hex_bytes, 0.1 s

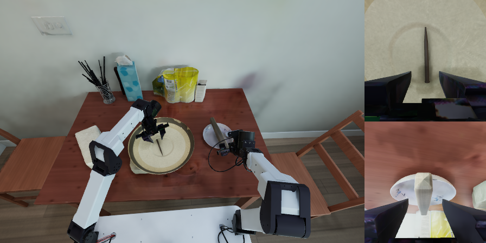R 229 737 441, -17 75 64, -97 0 -25, 53. L -134 732 472, 17 98 -6, -93 14 -34, 45. Camera 831, 0 77 63, 100 0 0

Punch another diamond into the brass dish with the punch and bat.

7B57FC83D80080080061A7FD7FC8278008008007B7
